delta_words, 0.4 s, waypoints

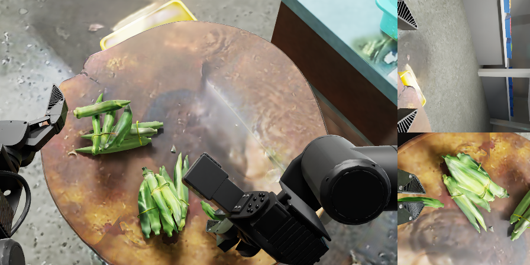R 36 767 174, -29 93 23, 61 -1 79, 12. L -291 663 379, -3 29 96, 100 0 3, 108. Camera 957, 0 92 40, 100 0 0

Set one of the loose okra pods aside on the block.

R right 1 down 19 near 2 tipaway 0 close 7
